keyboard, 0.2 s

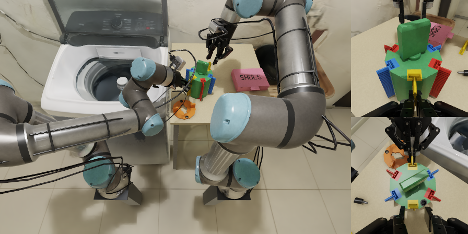R 177 550 646, -21 97 -15, -58 0 81, 37. L 71 629 567, 57 70 42, 59 0 -81, 6. Camera 1611, 1 85 52, 100 -2 0

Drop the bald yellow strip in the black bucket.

R> a2 f8 s2 x1 L> x6
